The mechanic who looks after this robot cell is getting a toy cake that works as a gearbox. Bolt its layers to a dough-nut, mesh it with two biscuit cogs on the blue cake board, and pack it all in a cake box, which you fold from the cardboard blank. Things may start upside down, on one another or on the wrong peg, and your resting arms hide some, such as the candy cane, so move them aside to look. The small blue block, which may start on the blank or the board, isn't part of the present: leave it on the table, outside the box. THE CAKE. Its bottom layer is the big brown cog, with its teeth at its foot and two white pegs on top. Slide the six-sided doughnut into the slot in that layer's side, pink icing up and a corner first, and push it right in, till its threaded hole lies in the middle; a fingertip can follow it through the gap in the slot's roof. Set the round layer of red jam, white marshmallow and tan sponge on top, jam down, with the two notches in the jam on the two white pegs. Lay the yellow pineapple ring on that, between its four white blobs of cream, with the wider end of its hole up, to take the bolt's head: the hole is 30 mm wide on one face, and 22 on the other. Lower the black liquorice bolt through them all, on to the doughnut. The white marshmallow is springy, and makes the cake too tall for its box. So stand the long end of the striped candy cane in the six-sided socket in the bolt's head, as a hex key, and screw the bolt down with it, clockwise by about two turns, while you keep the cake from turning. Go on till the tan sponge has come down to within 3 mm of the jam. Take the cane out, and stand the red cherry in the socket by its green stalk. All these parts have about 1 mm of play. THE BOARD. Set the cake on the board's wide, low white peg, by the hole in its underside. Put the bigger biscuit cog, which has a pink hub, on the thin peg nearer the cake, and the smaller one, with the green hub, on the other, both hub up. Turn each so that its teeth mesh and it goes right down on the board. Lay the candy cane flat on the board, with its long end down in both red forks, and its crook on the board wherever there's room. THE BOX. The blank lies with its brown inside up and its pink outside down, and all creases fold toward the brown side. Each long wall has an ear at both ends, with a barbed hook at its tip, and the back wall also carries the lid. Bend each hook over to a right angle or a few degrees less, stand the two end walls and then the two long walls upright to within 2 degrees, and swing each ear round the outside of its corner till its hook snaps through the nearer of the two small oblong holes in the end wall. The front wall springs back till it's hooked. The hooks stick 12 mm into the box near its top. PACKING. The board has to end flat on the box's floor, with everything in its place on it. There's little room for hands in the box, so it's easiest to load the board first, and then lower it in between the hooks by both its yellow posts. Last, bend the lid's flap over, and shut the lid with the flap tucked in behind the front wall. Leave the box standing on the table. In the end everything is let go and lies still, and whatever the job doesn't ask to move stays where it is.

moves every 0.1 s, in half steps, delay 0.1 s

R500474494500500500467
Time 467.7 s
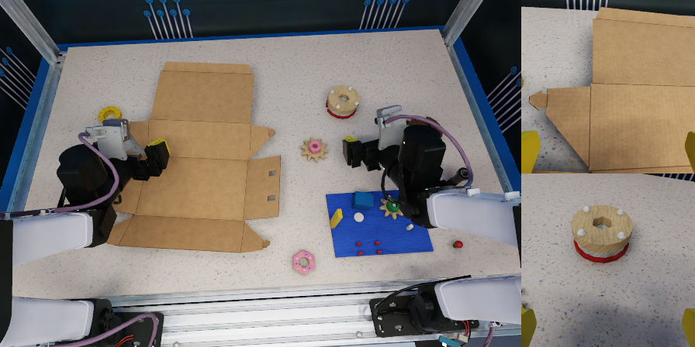C565 R558659349481547587597493525094 L429656343517537591598486487093

R497450488500500500467
R495444472487486485483
R492444462474472469500
R487468447458458452500
R486500425445448443500
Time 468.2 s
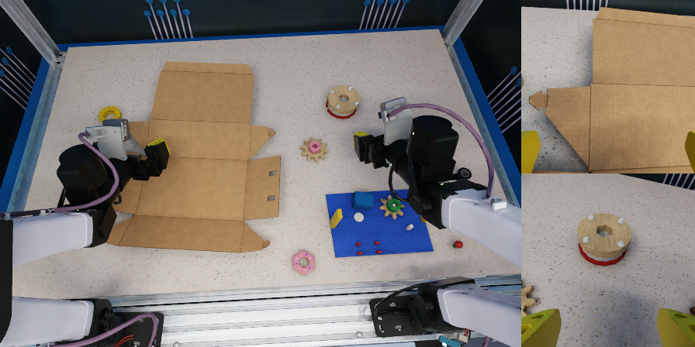C565 R558650347481552583595487530062 L429656343517537591598486487093

R487526403435444437500
R484534389431440435500
R484530387433434439500
R490528388435430443500
R496536390433428445500
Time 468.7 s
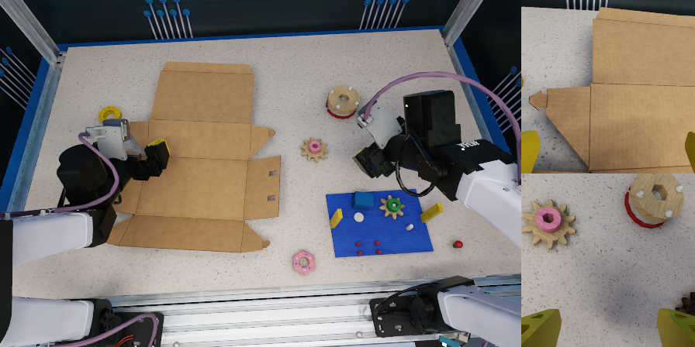C565 R554650334480581555571473565062 L429656343517537591598486487093

R498540388431426449500
R501534394433424451500
R505530402436424453500
R510526415448440461500
R512522425460456470500
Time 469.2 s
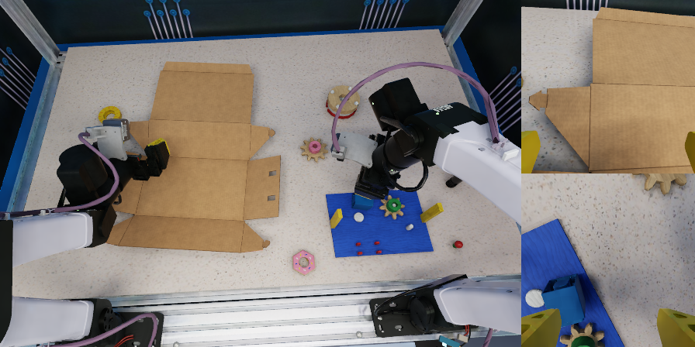C565 R551656321488598518533486593062 L429656343517537591598486487093

R515520441475474479500
R514520457483484487500
R514528467486492491500
R514534469488494491500
R511526477490494493500
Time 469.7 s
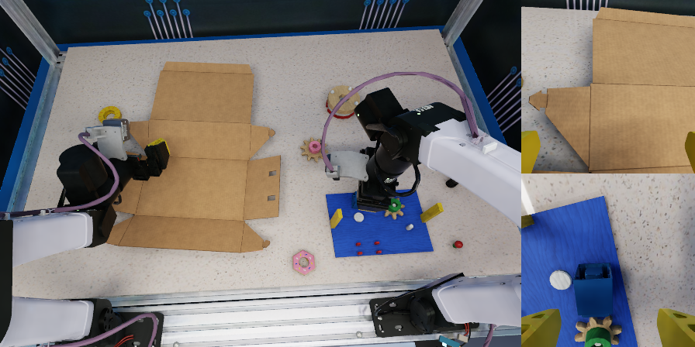C565 R551660314496600504516497599062 L429656343517537591598486487093

R507516484492496494500
R505510488494496494500
R505508486494496494500
R507508486494496494500
R507508486494496494500
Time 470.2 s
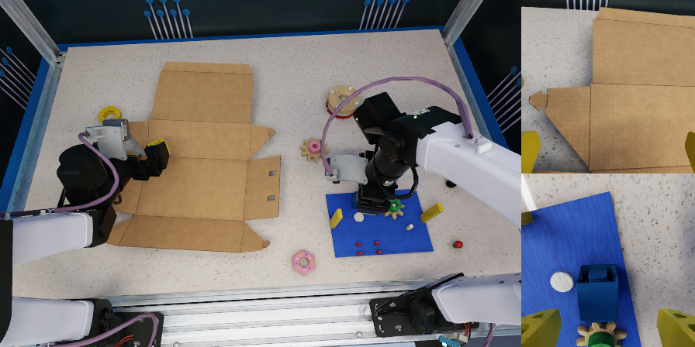C565 R551662314497600503515497599062 L429656343517537591598486487093

R507508484494496494500
R507508484492496494500
R507508484492496494500
R507508484492496494500
R507508484492496494500
R507508484492496494500
R507506484492496494500
R507506484494496494500
R507504484494498494500
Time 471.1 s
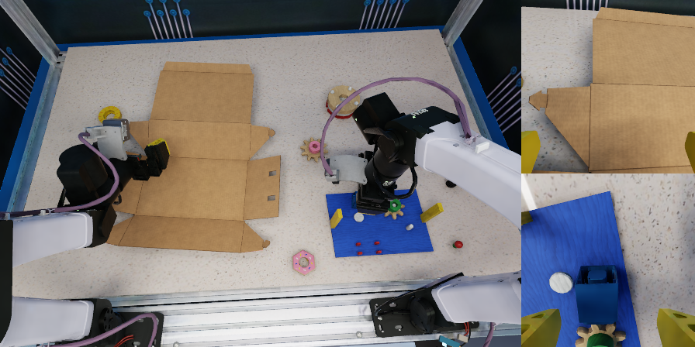C565 R551663314497600503514498599062 L429656343517537591598486487093

R507502484494498494500
R507502486494498496500
R505502486494498496500
R505502486494498496500
R505502486494500496500
R505502486494500496500
R505502486494500496500
R505502486494498496500
R505502486494500496500
R505502486494500496500
R505502486494500496500
R505502486494500496500
R507502486494500496500
R505502486494500496500
R505502490
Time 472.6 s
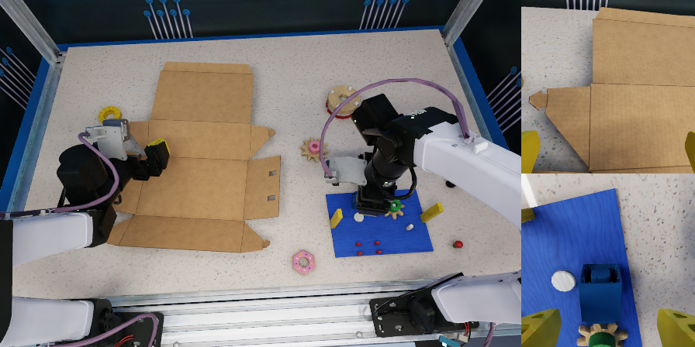C565 R551663313498600502513498599062 L429656343517537591598486487093

R504502492
R504502494
R504500494
R504500494
R504506494
R506512494
R506518494
R506516496
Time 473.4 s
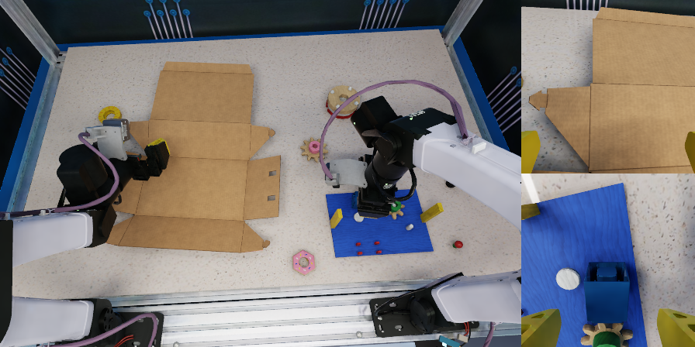C565 R552664311500600499513501599062 L429656343517537591598486487093

R502510504
R499504510
R499500512506500502500
R499500512506500502500
R499500512506500502500
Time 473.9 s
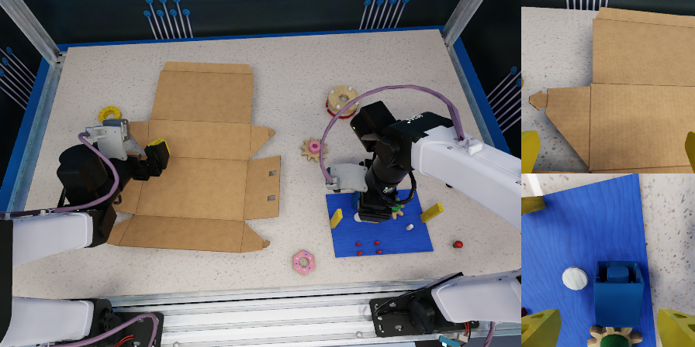C565 R553665310501600498513502599062 L429656343517537591598486487093

R499500512506500502500
R499500510
R499500510
R499500510
R499500512506500504500
R499500512506500504500
R499498510
R498498508
R498498508
R498498508
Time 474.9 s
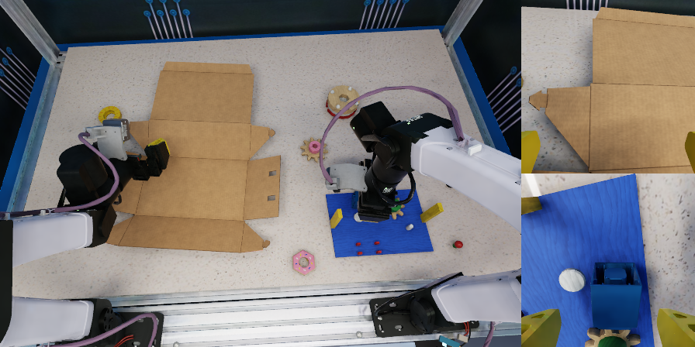C565 R553666310500600498513501599062 L429656343517537591598486487093

R498496508
R498496508
R498496508
R498496508
R498496508
R498496508
R498496508
R498496506
R498496506
R498496504
R498496502
R500496502
R500506502
R500514502
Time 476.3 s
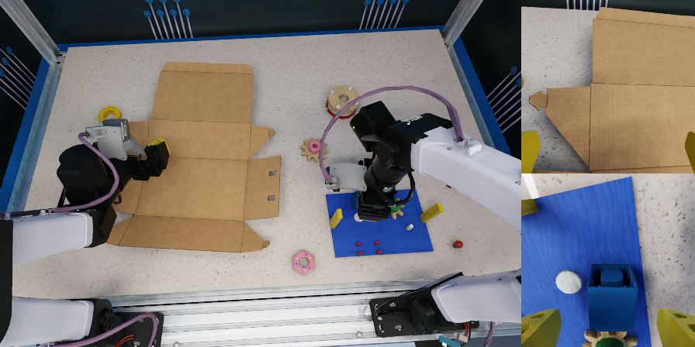C565 R552666311500600500513500599062 L429656343517537591598486487093

R500518502
R498512504
R498512506
R498516504
R500522502
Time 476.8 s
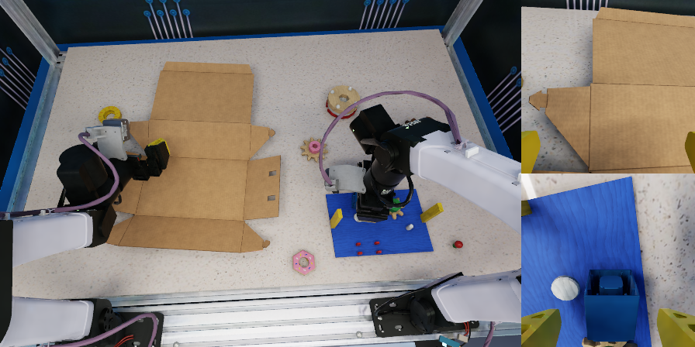C565 R552668311499600501513499599062 L429656343517537591598486487093

R500524500
R500518502
R500510502
R500506504
R500506502
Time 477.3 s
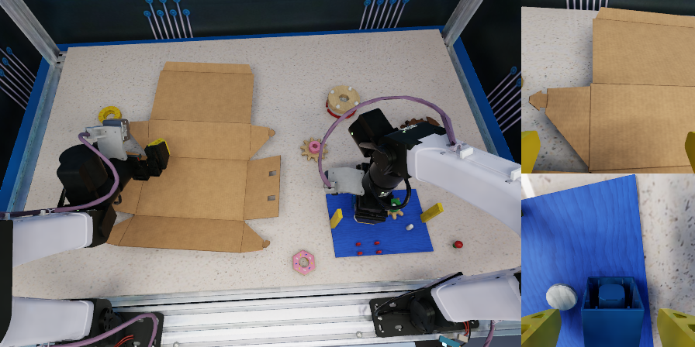C565 R552670311499600501513499599062 L429656343517537591598486487093

R500506500
R500506500
R500506500
R500506500
R502506500
R502506500
R500506500
R500506500
R500506500
R502506500
R502506500
R500504500
hold
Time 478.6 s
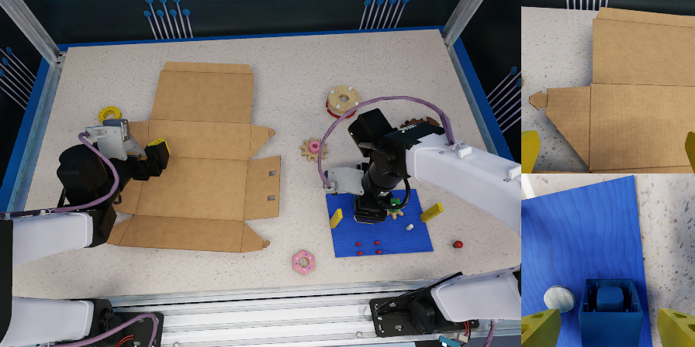C565 R552671311499600501512499599062 L429656343517537591598486487093

hold
R500502500498502498495
R500502500498502498495
R500502500498502500492
R500500500500502500492
R500498500500502500492
R500500500500502500492
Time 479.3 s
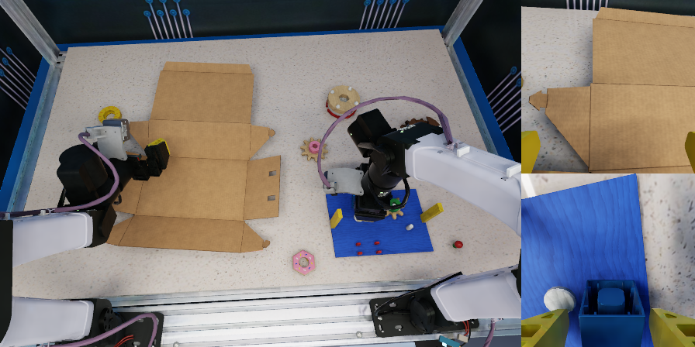C565 R552671311500600500512500599050 L429656343517537591598486487093

R500498502500502500492
R500498502500502500492
R500498500500502500492
R500500500500502500492
R500500500500502500492
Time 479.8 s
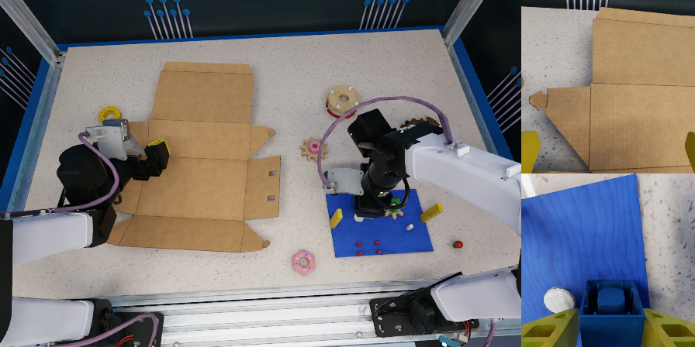C565 R552671311500600500512500599036 L429656343517537591598486487093

R500498500500502500492
R500500500500502500492
R500500500500502500495
R500498500500502500495
R500500500500502500506
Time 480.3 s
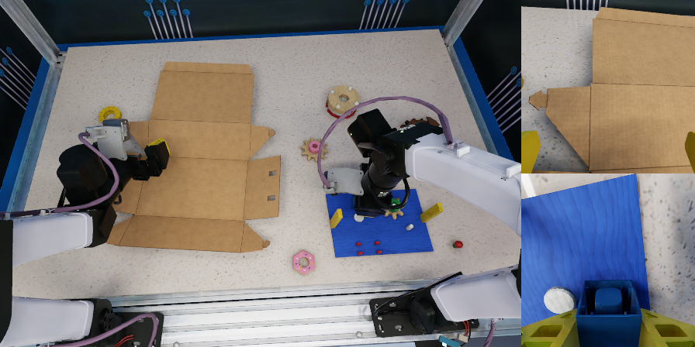C565 R552671311500600500512500599031 L429656343517537591598486487093

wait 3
R502472508
R505446514
R510434548500528500500
R522432579500556500500
R535448604496580500500
R542466610490594501500
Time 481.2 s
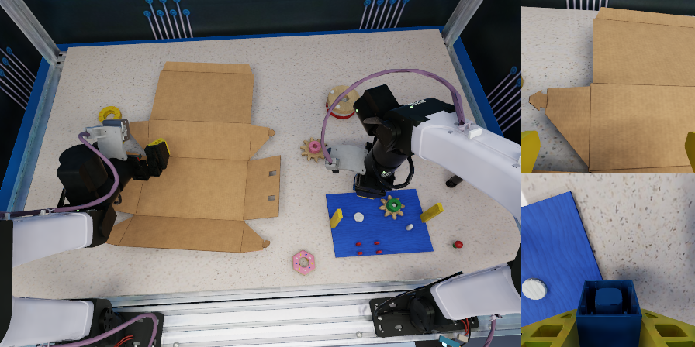C565 R553663322498600504526496596031 L429656343517537591598486487093

R542480614490600501500
R540488616490602501500
R538500612492604500500
R538510608492606500500
R530516577492586500500
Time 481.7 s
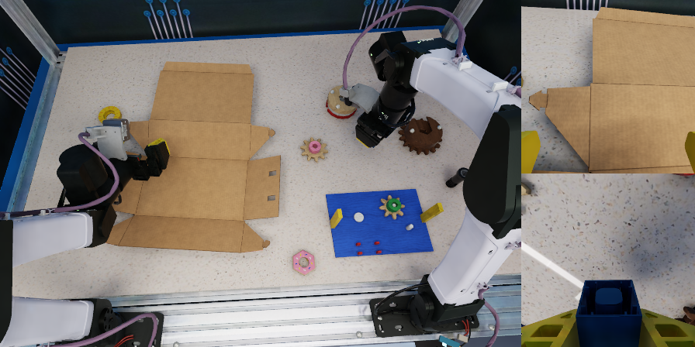C565 R560662350499600503576498565031 L429656343517537591598486487093

R525518553492566500500
R517518519492542500500
R512516507494526500500
R510518501494516500500
R508524502496510500500
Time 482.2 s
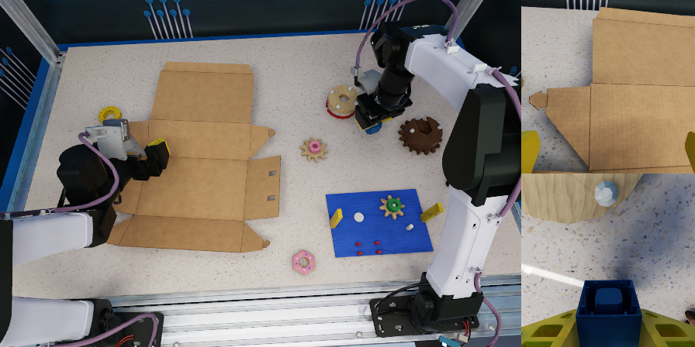C565 R562666359500600501592500538031 L429656343517537591598486487093

R508520502496508500500
R508516502498508500500
R508510502498506500500
R508510502498506500500
R508510502498506500500
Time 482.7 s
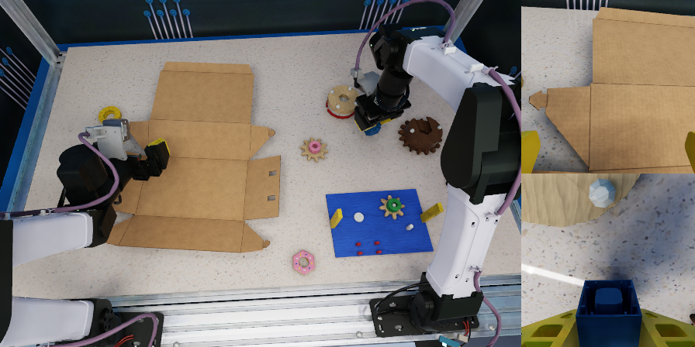C565 R562668359500600500593500537031 L429656343517537591598486487093

R508510502498506500500
R508510502
R508510502
R508510502
R508508502
R506504502
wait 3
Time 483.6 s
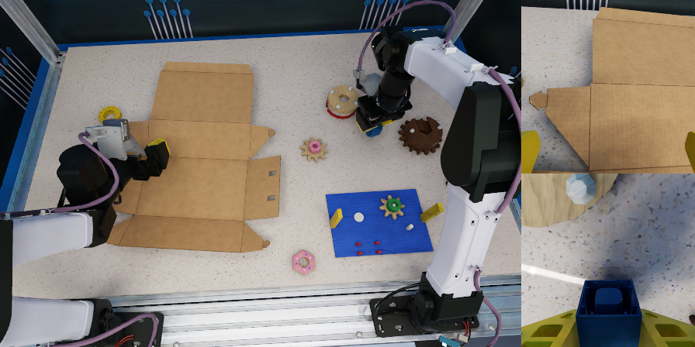C565 R564669359500600499594500534031 L429656343517537591598486487093

hold
R498504500
R498510500
R498514500
R498520498
R498522498
R498522498
R498514498
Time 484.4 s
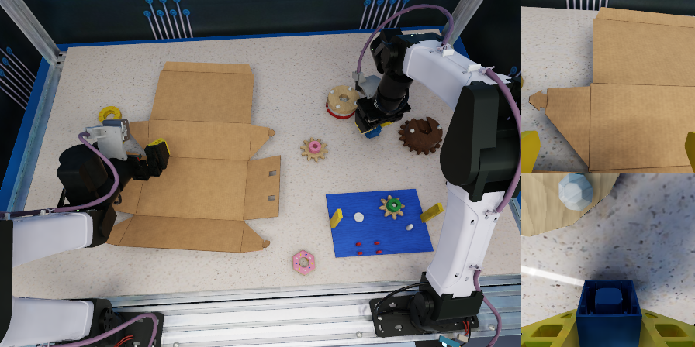C565 R564672359500600500594500534031 L429656343517537591598486487093

R498508498
R498504498
R498504498
R498504498
R498504496
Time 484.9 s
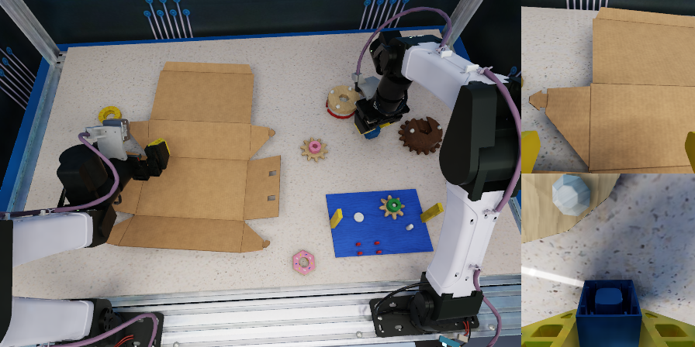C565 R564673360500600500594500534031 L429656343517537591598486487093

R498504496
R498504496
R498504496
R498504496
R498504496
R498504496
R498504496
R498504496
R500504496
R500504496
R500504496
R500504496
R500504496
R500504496
R500504496498500500528
R500504496498500500528
R498500498500500500517
R498494504
R498492506
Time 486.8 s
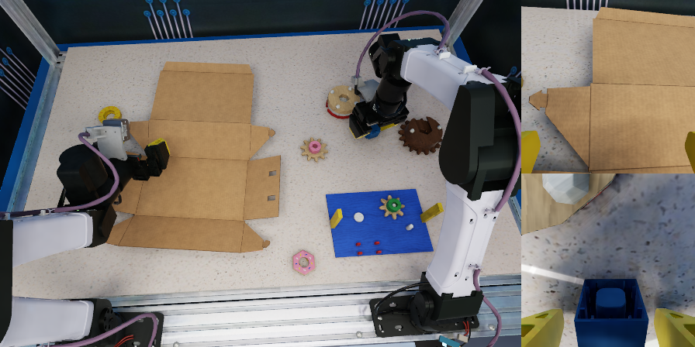C565 R564674358500600498594500534058 L429656343517537591598486487093

R498492506
R498490506
R498490506
R498490506
R498490506
R498490506
R498490506
R498492506
R498492506
R498492506
R498492506
R498492506
R498492506
R498492506
R498492506
R498492506
R498492506
R498492504
R498496502
R500496500
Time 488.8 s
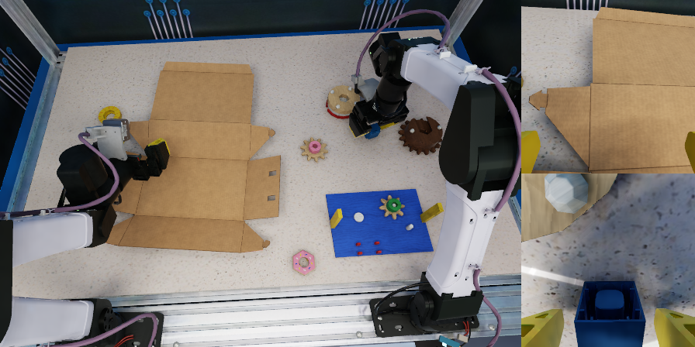C565 R564674359500600499594500534058 L429656343517537591598486487093

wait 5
R496468492
R493440484
R479420449500474500500
R466408414498448500500
R448406374498424498500
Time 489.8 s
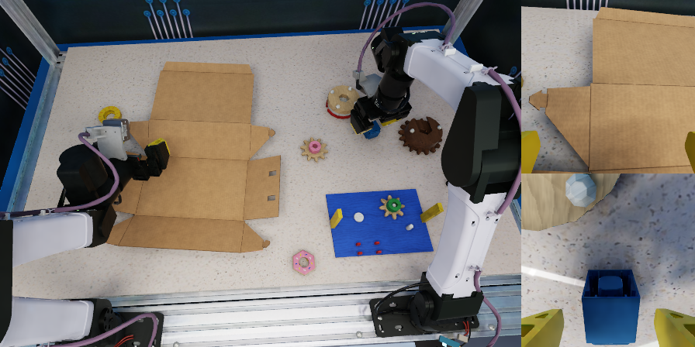C565 R563668358500600501593500537058 L429656343517537591598486487093

R438418349494412496500
R438438337490406495500
R444450339490404495500
R446460339490402495500
R448466334492400494500
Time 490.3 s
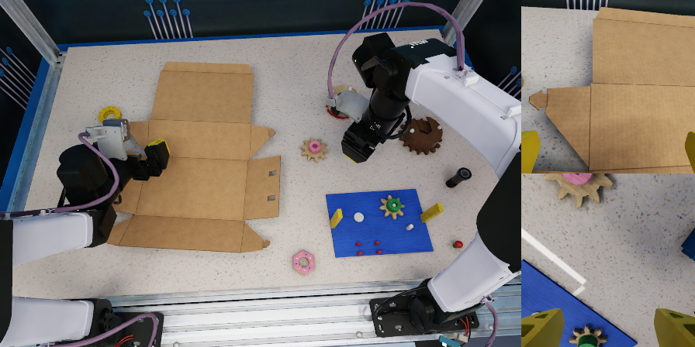C565 R549651333499600504561498579058 L429656343517537591598486487093

R450474334492400494500
R452480336492400492500
R469494369492418492500
R485508399492438490500
R505524436492464490500
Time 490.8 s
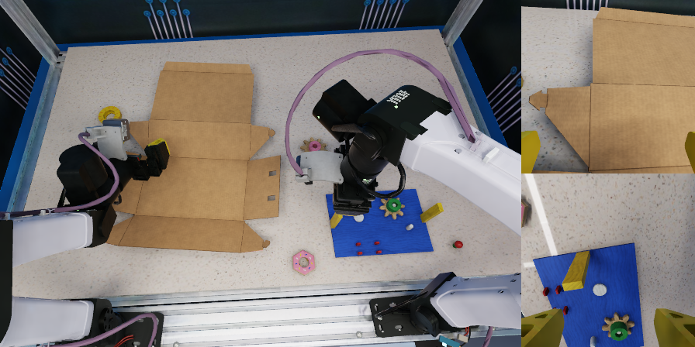C565 R535644305497600503505497600058 L429656343517537591598486487093

R512532457492482490500
R515534473494490492500
R511534483498492496500
R507526490500494498500
R506518492500494500500
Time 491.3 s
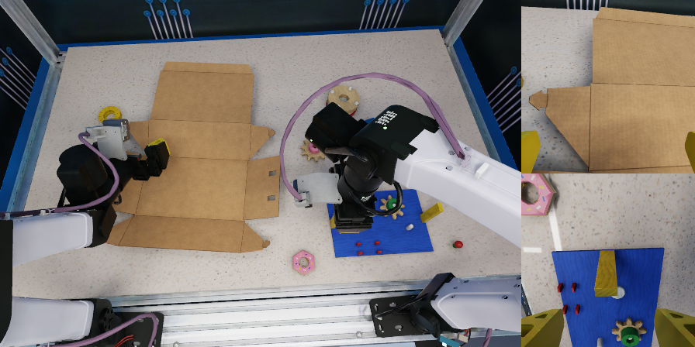C565 R535649300500600499497501600058 L429656343517537591598486487093

R504510494502494500500
R504508492500494500500
R506508492500494498500
R506508492500494498500
R508508492500494498500
R506508492500494498500
R505508490500494498500
R506508492500494498500
R506508492500494498500
R506508492500494498500
R506508492500494498500
R506508492500494498500
R506508492500494498500
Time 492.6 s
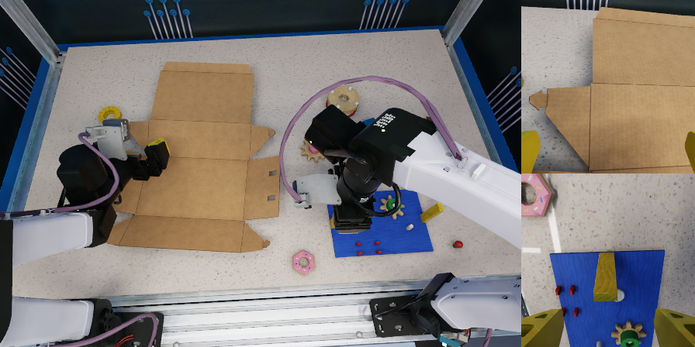C565 R535650300500600499496501600058 L429656343517537591598486487093

R506504494
hold
hold
hold
hold
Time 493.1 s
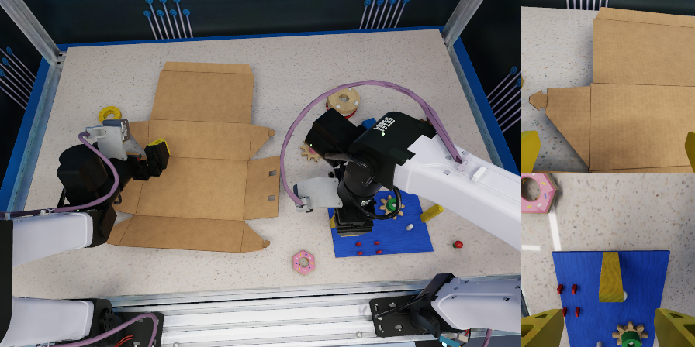C565 R536650299500600499494501600058 L429656343517537591598486487093

R502500500500500500495
R500500500500500500495
R500500500500500500492
R500500500500500500494
hold
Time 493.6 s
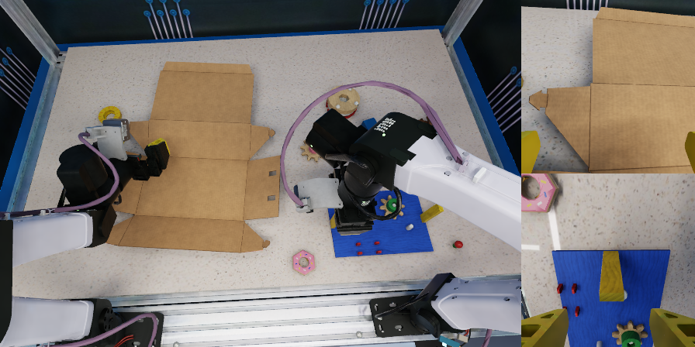C565 R536650299500600499494501600051 L429656343517537591598486487093

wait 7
R500506502
R500512504
R502518504
R500516504500500502500
R500510506
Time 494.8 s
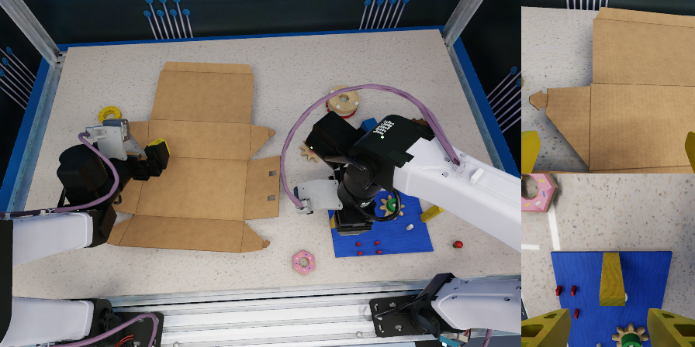C565 R536652298501600499493501600049 L429656343517537591598486487093

R500504506
R500502504
R500502502
hold
hold
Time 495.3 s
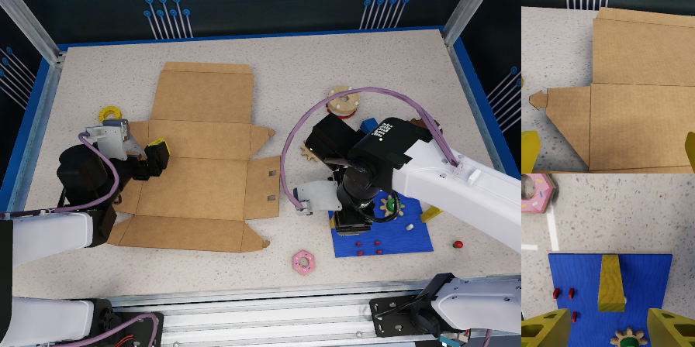C565 R536653299500600500492500600049 L429656343517537591598486487093

hold
R500510502
R500518502
R500524502
R500518504
R498516504
R498518504
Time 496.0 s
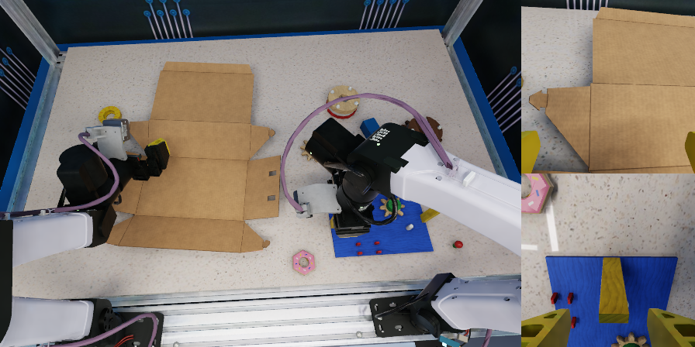C565 R536655298500600500492500600049 L429656343517537591598486487093

R500520504
R500522504
R498518504
R498514504
R498510504
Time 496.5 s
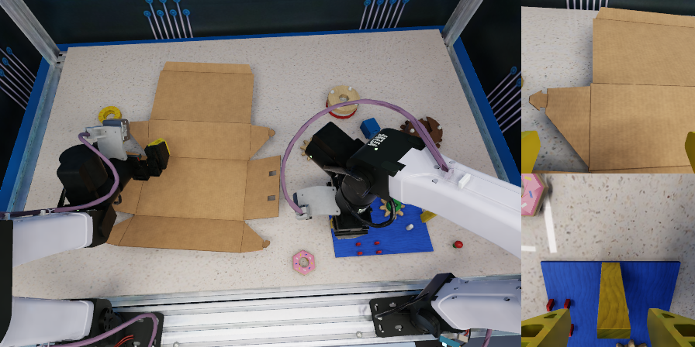C565 R536658299499600501492499600049 L429656343517537591598486487093

R500510504
R502510502
R502510500
R504510500
R504508500
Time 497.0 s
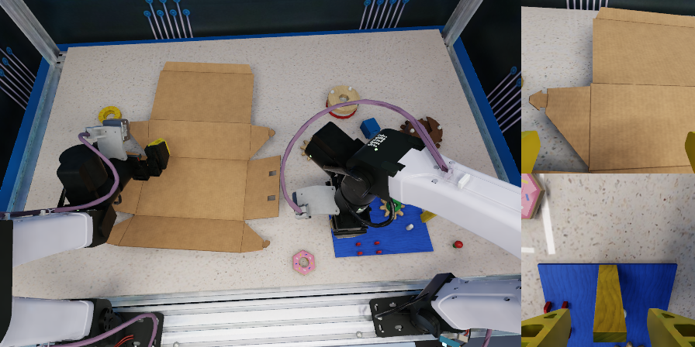C565 R535658299499600501492499600049 L429656343517537591598486487093

R502508500
R502508500
R502508500
R502508500
R504508500
R502506502
R502504502
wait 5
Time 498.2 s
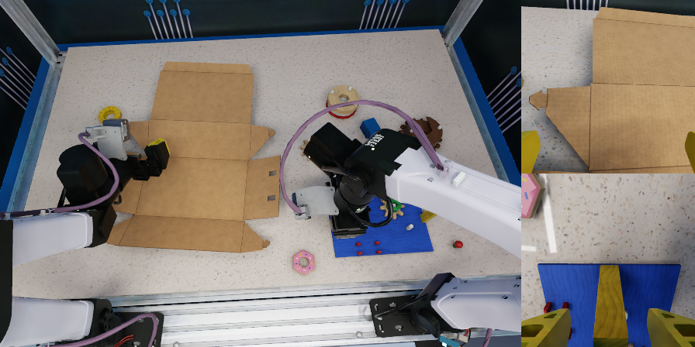C565 R536659299500600500492500600049 L429656343517537591598486487093

hold
R500500500500502500460
R500498500500500500460
R500498500500500500471
R500498500500500500483
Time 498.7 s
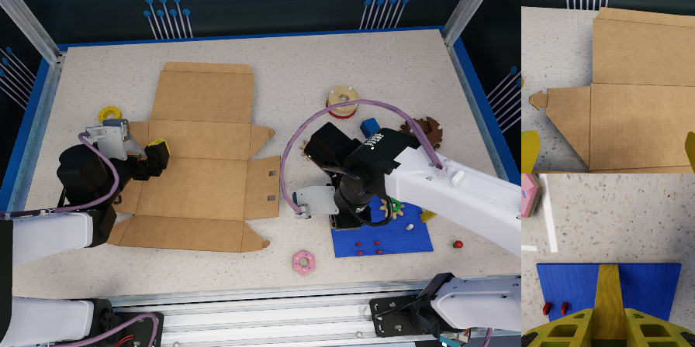C565 R536659299500600500493500600018 L429656343517537591598486487093

R500498500500500500483
R500498500500500500483
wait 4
R500484500
R500468500
R501462512500510500490
R505462522500522500490
R512474533498536498490
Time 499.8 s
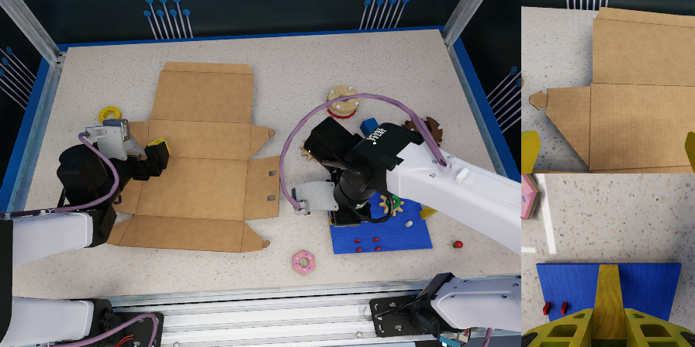C565 R535656301499600501494498600018 L429656343517537591598486487093

R514488541496548496490
R514494547494554496490
R513494551496556498490
R511492552498558500490
R509490552498558500490
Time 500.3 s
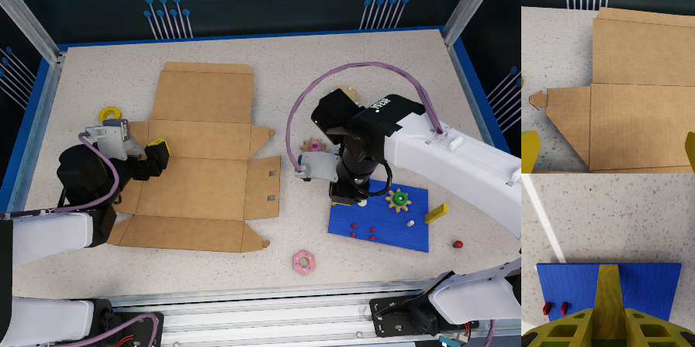C565 R537655312499600501523499597018 L429656343517537591598486487093

R509492552498560500490
R509492552496560500490
R508496548496560498490
R508496546496560500490
R506510530496546500490
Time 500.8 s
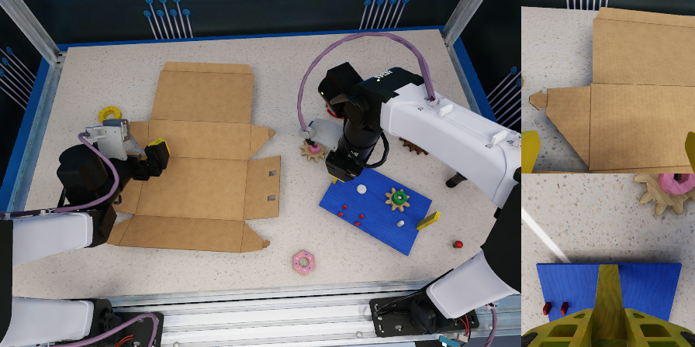C565 R539655324499600502555499583018 L429656343517537591598486487093

R505522514496530498490
R500518502496518498490
R496510502498510500490
R496506500500506500490
R496504500
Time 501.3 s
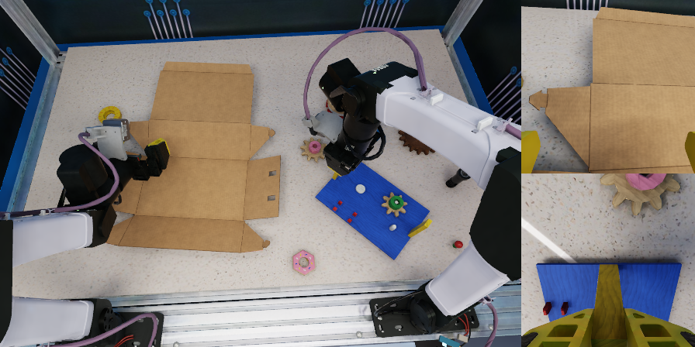C565 R540658327500600500567500574018 L429656343517537591598486487093

R498504500
R498504500
R498504500
R496504500
R496502498
R498504498
R498504498
R498504498
R498504498
R498504498
R498504498
R498502498
R498502498
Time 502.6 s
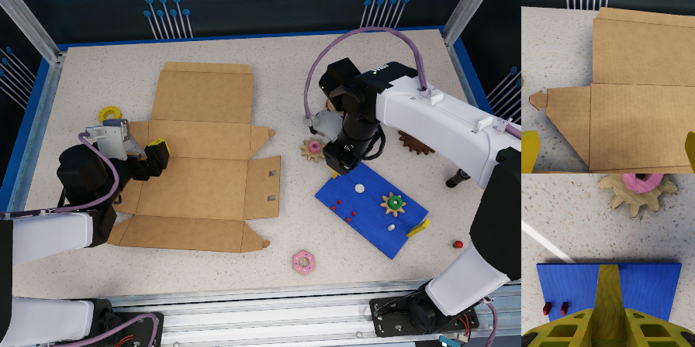C565 R540658328500600500568500573018 L429656343517537591598486487093

R498502498
R498502498
R498502498
R498502498
R500502498
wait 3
R498504498
R500508498
R500512498
R500516498
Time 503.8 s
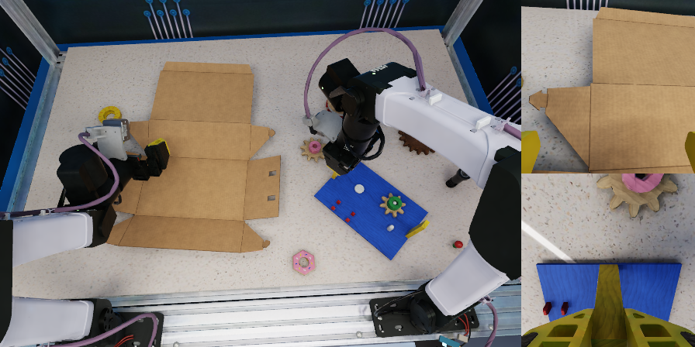C565 R540658327500600500569500573018 L429656343517537591598486487093

R500512500
R498506500
R498504500
R498504500
R500504502
R500504502
R500504502
R498504502
R498504500
R498504500
R500504502
R500504502
R500504502
R498504500
R498504500
R498504500
R500504502
R500504502
hold
R500504500
R500504500
R500504498
R500504498
R500504498498500500528
R502504498498500500528
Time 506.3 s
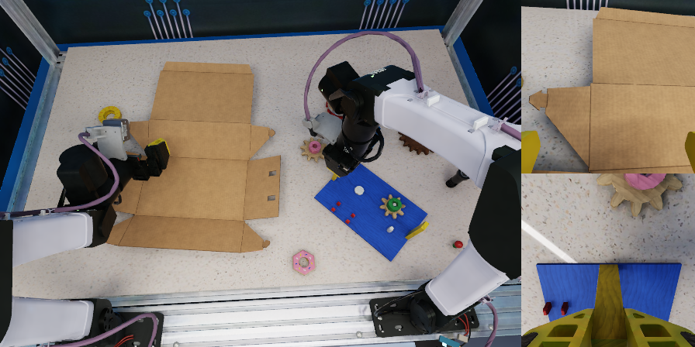C565 R540659327500600500569500573020 L429656343517537591598486487093

R500504498500500500523
R498496500
R498492502
R498490504
R498490502
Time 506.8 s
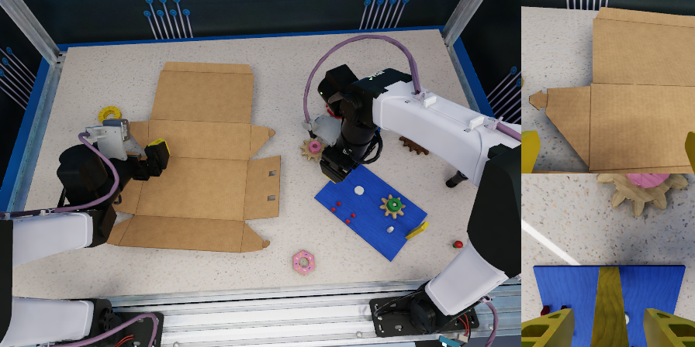C565 R540661327501600499569500573044 L429656343517537591598486487093

R498490502
R500490502
R500490502
R500490502
R498490502
R498490502
R498490502
R498490502
R498490502
R500492502
R500492502
R500492502
R498492502
R498492502
R498492502
R500492502
R500492502
R500492502
R498492502
R498492502
R498492502
R500492502
R500492502
R500492502
R498464502500500502540
R498436502500500502540
R502400500500500502530
R510382492498500500510
R542394496494522498505
